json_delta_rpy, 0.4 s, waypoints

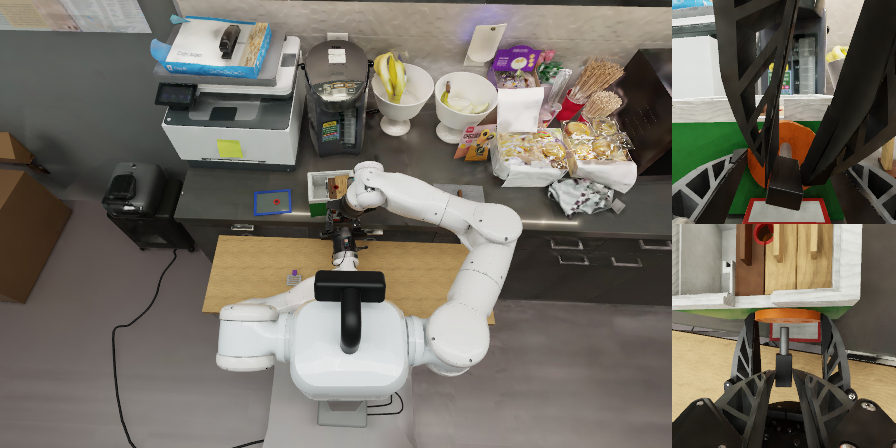R 435 18 81, 19 26 -95, 12 -96 -24, 12. L 474 25 58, 99 10 7, 10 -99 -1, 59. Camera -162 16 1101, 49 2 -87, 3 -100 -1

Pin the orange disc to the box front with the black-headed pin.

{"right": {"position": {"x": 0.7, "y": -0.2, "z": -11.3}, "rotation": {"roll": 0.1, "pitch": 0.1, "yaw": 0.0}, "grip": 0.00}, "left": {"position": {"x": 0.3, "y": 0.3, "z": 0.0}, "grip": 0.21}}
